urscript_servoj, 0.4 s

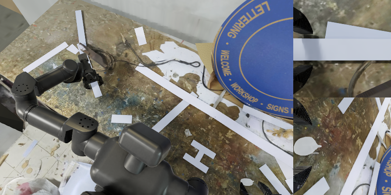R joints 40 -21 -63 -120 -10 27 80, 235 -505 58, 66 40 -64, 52 -85 1, 82. L joints -59 96 -75 -104 159 24 63, 338 523 16, 9 11 -99, 79 -62 0, 64. Camera -52 -77 1133, 38 21 -90, 48 -87 0
servoj([0.6954, -0.3666, -1.0964, -2.1008, -0.1726, 0.4706, 1.3988]) # right
rq_move(57) # right
servoj([-1.0357, 1.6829, -1.3035, -1.8073, 2.7728, 0.4242, 1.0995]) # left
rq_move(100) # left

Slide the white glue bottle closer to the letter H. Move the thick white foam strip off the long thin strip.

servoj([0.7012, -0.3726, -1.0623, -2.0787, -0.1754, 0.4423, 1.3705]) # right
rq_move(96) # right
servoj([-1.0335, 1.6786, -1.3058, -1.8006, 2.7697, 0.4243, 1.0959]) # left
rq_move(101) # left
